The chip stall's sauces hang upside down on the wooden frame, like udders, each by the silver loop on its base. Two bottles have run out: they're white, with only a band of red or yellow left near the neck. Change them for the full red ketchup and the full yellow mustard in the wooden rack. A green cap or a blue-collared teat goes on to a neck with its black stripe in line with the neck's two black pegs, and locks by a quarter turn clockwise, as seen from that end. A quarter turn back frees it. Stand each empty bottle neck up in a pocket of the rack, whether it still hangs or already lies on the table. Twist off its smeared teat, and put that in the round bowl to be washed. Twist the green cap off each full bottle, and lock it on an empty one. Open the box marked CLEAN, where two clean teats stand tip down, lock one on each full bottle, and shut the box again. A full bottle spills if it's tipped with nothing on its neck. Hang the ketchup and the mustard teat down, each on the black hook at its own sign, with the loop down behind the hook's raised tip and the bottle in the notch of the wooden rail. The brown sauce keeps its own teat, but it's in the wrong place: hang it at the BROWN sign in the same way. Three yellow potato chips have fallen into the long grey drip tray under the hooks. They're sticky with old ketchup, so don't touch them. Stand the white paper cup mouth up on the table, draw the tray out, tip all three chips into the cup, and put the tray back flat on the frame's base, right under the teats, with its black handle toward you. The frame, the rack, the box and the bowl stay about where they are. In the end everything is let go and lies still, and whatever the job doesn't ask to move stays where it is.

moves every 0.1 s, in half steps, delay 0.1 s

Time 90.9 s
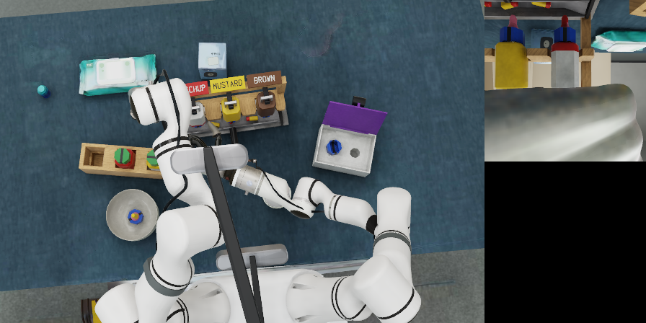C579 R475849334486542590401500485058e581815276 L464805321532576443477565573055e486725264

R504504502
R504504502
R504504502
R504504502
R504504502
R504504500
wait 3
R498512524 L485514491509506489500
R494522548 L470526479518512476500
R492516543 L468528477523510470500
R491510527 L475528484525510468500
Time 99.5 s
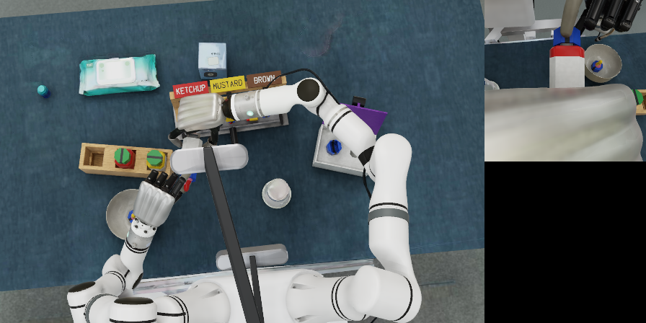C579 R474836320482570431402487513044e572783299 L472831302573527562515404524035e421820232

hold
R500500500500500498540
R500500500500500500540
R500498500500500500531
R500500500500500500509
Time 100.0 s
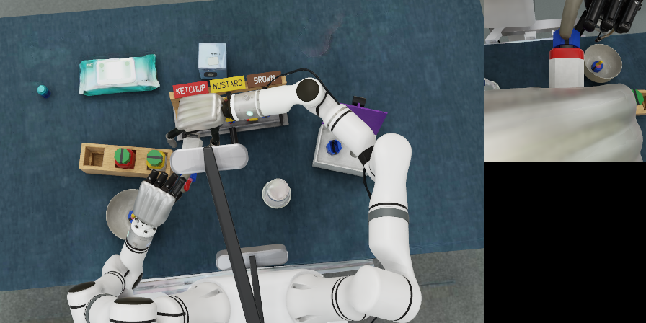C579 R474836320482570431402487512073e571783299 L472831302573528562516404525035e421820232

R503492510500500500505
R506482521
R509466535
R510456545
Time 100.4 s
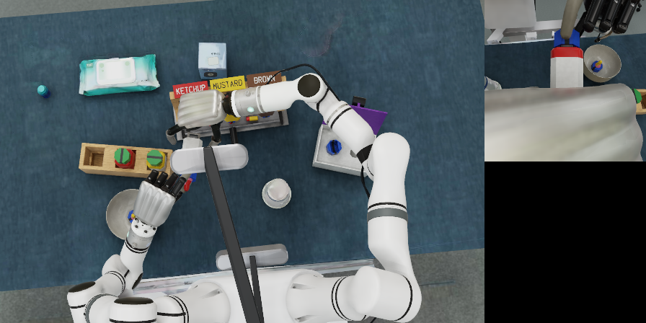C579 R475833323482569430402487512074e570781300 L472831302573528562516404525035e419819232

R505470531 L474498502486502503490
R501490508 L447498503470504503490
L427504507465504507490
L427506509465504507490
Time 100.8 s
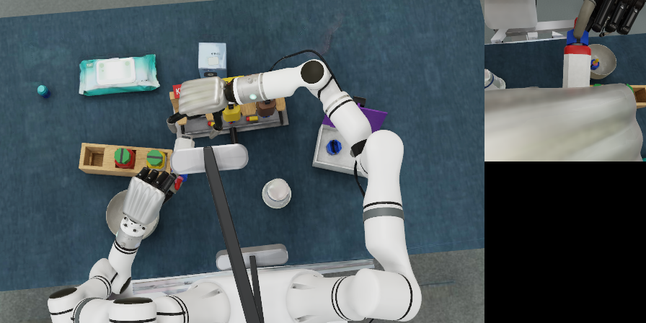C579 R475829326482569430402487512074e567779301 L464831302575538555517410539035e410811229

R504502504 L449504509477502506490
R504502504 L451502514479502506490
R502502504 L442502517476502504490
L438500518477500506490
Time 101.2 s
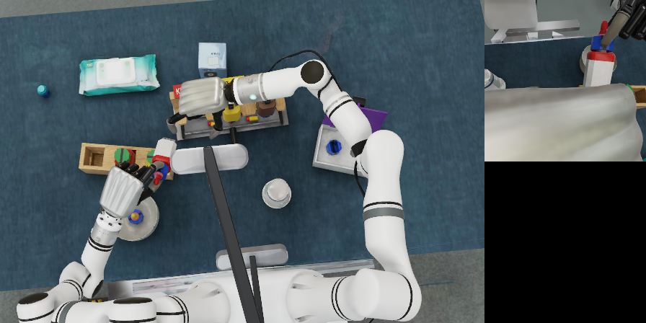C579 R476829327482570430402487512074e567779301 L452831305574549546520418554035e400799228

L442502519477500506490
L436502522475500506490
L436502524475498506490
L438502524475498506490
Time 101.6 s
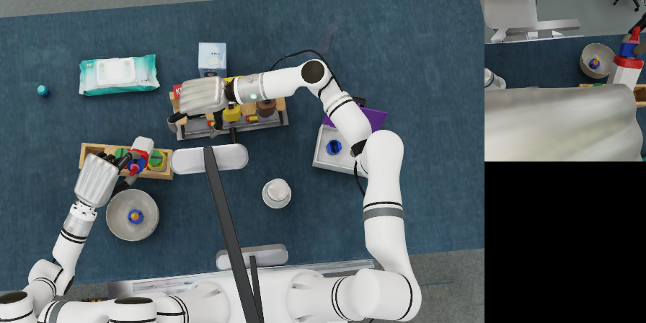C579 R476829327482570431402487513074e567779301 L440831309573558537522429567035e395787229

L435506526473498506490
L444504525477496506490
L444506525475494506490
L438508524470494503490
